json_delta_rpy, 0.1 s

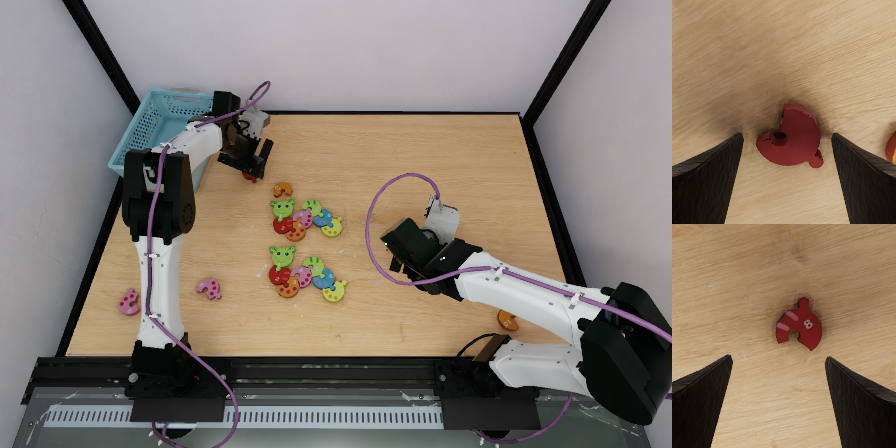R 231 -192 76, 64 -21 -74, -31 -95 0, 76. L 535 227 20, 44 -22 -87, -45 -89 0, 73. Camera -119 -3 849, 50 0 -86, 0 -100 0

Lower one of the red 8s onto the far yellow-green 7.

{"right": {"position": {"x": 0.2, "y": -2.2, "z": -0.6}, "rotation": {"roll": 0.1, "pitch": -0.1, "yaw": -0.8}, "grip": 0.84}}
